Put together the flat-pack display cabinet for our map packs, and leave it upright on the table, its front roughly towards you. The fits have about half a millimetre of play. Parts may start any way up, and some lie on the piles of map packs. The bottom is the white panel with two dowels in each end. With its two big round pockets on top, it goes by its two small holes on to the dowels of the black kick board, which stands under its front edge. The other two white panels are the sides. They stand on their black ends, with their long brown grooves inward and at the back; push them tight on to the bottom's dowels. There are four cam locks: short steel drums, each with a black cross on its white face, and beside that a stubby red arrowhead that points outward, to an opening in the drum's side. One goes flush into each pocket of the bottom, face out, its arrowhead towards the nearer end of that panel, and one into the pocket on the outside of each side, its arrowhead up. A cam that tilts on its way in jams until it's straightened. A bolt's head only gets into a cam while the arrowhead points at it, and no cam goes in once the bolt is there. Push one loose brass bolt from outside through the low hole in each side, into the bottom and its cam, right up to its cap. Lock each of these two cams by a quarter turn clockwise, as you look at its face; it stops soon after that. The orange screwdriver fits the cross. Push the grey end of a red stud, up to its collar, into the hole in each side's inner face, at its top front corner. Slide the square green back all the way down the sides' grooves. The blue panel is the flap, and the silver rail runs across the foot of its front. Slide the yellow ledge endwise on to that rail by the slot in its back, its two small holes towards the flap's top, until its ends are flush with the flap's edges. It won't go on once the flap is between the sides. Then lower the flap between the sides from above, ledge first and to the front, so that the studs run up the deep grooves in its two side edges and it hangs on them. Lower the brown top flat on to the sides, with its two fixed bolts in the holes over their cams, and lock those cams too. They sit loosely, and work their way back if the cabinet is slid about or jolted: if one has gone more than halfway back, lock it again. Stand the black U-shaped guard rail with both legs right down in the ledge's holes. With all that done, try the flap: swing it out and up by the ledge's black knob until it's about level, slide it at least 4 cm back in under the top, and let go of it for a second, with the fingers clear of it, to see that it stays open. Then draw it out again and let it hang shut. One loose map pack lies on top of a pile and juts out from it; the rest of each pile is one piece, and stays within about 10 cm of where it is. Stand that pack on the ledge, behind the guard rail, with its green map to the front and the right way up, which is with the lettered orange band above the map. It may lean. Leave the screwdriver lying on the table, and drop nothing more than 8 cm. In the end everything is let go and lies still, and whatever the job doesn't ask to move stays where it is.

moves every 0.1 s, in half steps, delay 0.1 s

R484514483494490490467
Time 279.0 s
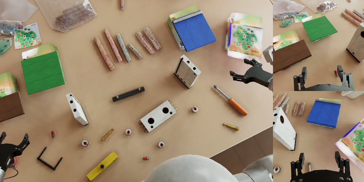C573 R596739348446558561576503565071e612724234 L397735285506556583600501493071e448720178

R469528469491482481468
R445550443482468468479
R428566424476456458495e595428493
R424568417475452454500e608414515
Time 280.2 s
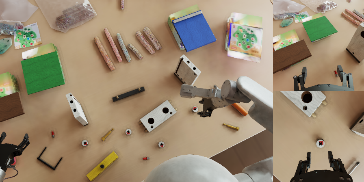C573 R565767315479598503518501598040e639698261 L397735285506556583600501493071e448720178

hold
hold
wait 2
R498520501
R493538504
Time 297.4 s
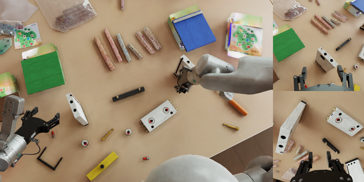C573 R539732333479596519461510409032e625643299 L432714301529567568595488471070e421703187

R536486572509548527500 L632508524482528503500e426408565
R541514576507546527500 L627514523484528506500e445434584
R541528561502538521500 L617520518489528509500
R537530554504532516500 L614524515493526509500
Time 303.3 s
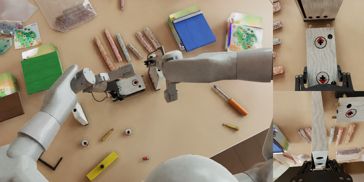C573 R516743358482587547406500465020e602656315 L485771337546587517535500406064e423684259

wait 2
L498514499
L498526499502502499490
L499526496
L500518494
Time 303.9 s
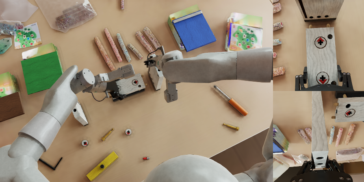C573 R516743358482587547406500465020e602656315 L485773338547586518534501406064e424685259

L501512498
L501512498
L501514496
L499514496
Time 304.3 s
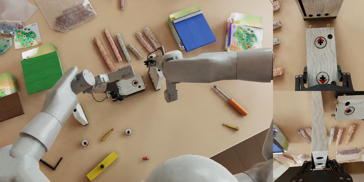C573 R516743358482587547406500465020e602656315 L485774338548586518534501406064e424686259

L499510496
L501506496
L501506496
L501506496
L501504498
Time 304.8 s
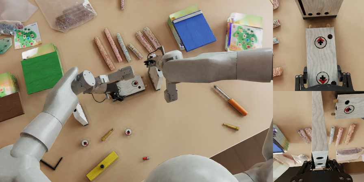C573 R516743358482587547406500465020e602656315 L485776337547586518534501406064e425686259

hold
hold
L500506500
L500510500
L500512500
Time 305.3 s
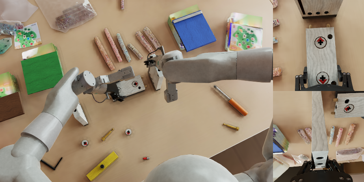C573 R516743358482587547406500465020e602656315 L485776337547586518534501406064e425687260

L500512500
L500508500
hold
hold
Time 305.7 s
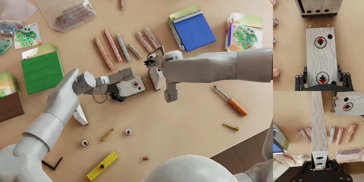C573 R516743358482587547406500465020e602656315 L485778337547586518534501406064e426687260

hold
R487502494
R476504489
R469506485
R469506485501502498490
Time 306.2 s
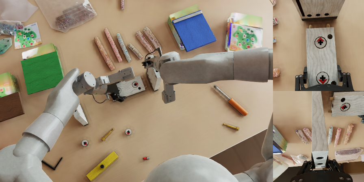C573 R513744357482587547407500465020e599656315 L485778337547586518534501406064e426687260

R474502489
R478500490
R483500493
R483500493
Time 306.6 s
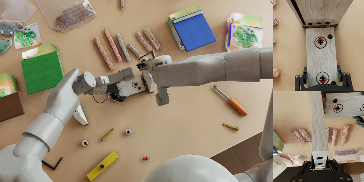C573 R509744355483587547406501465020e594657317 L485778337547586518534501406064e426688260

R483498493
R481498493
R485498494
R489498495
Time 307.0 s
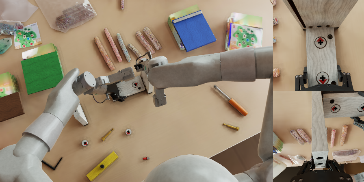C573 R507744355484587547406502466020e592657317 L485778337547586518534501406064e426688260

R495500496
hold
hold
L500500500500500500514
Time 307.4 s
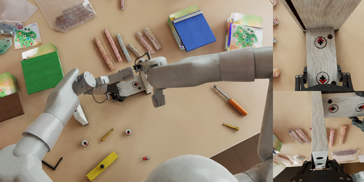C573 R506744354484587547406501466020e592657317 L485778337547586518534501406064e426688260

L500500500500500500507
L500500500500500500506
hold
hold
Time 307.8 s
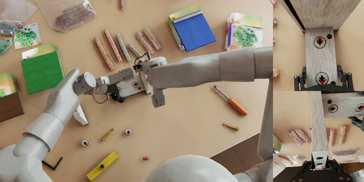C573 R506744354483587547406501466020e591657317 L485779337547586518534501406069e425687260

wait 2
L490480497
L481464493
L473456493
L475454493
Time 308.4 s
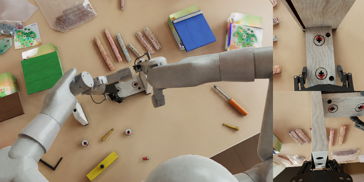C573 R506744354483587547406501466020e591657317 L483774336547586518534501406069e423685258

L486472498
L496490501
hold
hold
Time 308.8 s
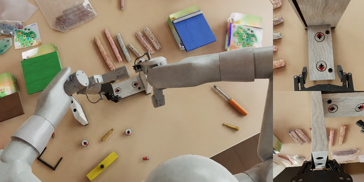C573 R506744354483587547406501466020e591657317 L480770335547586518534501406069e420683256

L521486485505494495465
L542474468511490491465
L568462442517486482477
L586450428523480475494
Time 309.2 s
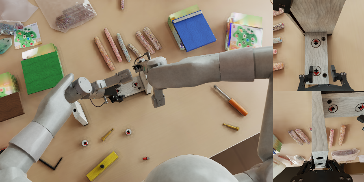C573 R506744354483587547406501466020e591657317 L486766332550582527540506408038e417684250

L579450426524474473500
L566452435524470473500e482550402
L543454443522460473500e491550398
L527456447521452470500
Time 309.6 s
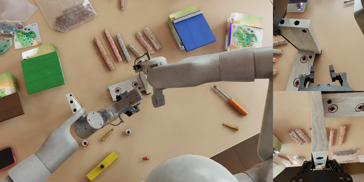C573 R506744354483587547406501466020e591657317 L501755320554565554561514422035e411692231

L497464451517448476500
L475472454513448477500
L448482456510446480500
L431494456504442485500
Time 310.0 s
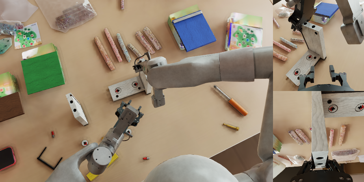C573 R506744354483587547406501466020e591657317 L497746313537547580588510454035e411698214

L415506454501440488500
L408514452499442487500e516514436
L401532452496444491500e516512442
L399544453493446494500
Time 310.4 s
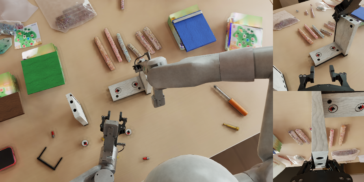C573 R506744354483587547406501466020e591657317 L478747305502543590600502497035e413700203

L397558459491450495500
L396568463491450495500
L417558471492460498500e526524468
L441544480492472498500e528524468
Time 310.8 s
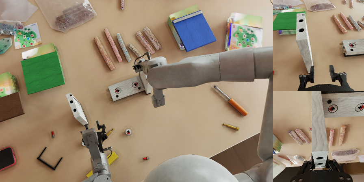C573 R506744354483587547406501466020e591657317 L457758297471547583594500533035e416702197

L468526487496486499500
L489508495
hold
hold
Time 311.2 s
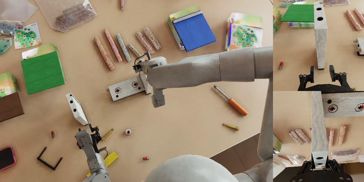C573 R506744354483587547406501466020e591657317 L451763295464550579591500541035e418705194

hold
L494510515
L486520529
L481522538
L480522542500498500500e519526507
L483520539e522526504
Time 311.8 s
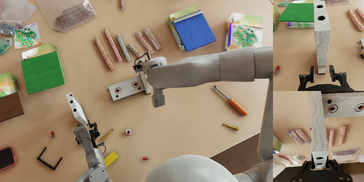C573 R506744354483587547406501466020e591657317 L449767300464550579591500541035e420707195

L484520529
L492512514500498500464
L496502505499500502465
L499500502500500500478
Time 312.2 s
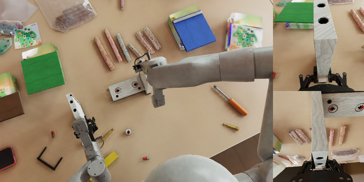C573 R506744354483587547406501466020e591657317 L446770305464550579591500542021e422710196

L499500502500500500481
L499500502500500500481
L500500500500500500481
L500500500
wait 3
L500482500
L500464500
L523464523502502501490
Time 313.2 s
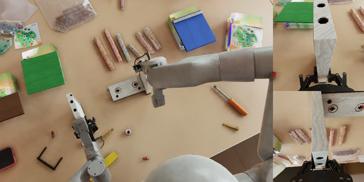C573 R506744354483587547406501466020e591657317 L447768305464551578591500542020e423711197

L544476543502506501490
L576498563502508499490e559562533
L588516572502508501490e580574541
L578520561501506496490
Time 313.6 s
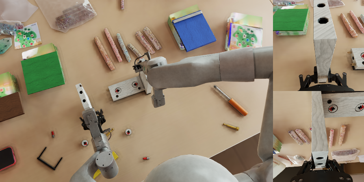C573 R506744354483587547406501466020e591657317 L457766314467550580593501538020e428717202

L559514550501506498490
L530504527
L512498510e515508500
Le508504494
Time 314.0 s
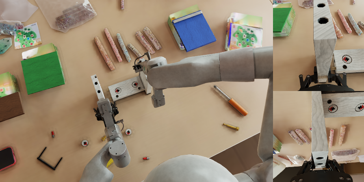C573 R506744354483587547406501466020e591657317 L467769322470550581594500535020e437724208

hold
hold
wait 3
L512502503
L523506508502498499490
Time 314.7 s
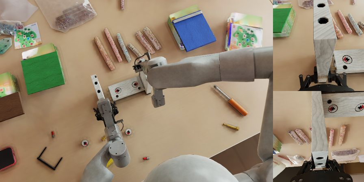C573 R506744354483587547406501466020e591657317 L467769322470550581594500535020e438724208

L525506507
L519504505
L515500506e521510498
L515500506e524512494
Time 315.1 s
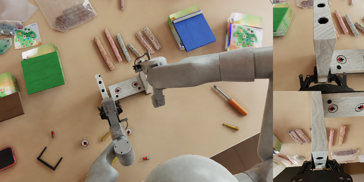C573 R506744354483587547406501466020e591657317 L471769324469549581593500535020e442726209

L517502505
L517502505
L510500503
L506500502
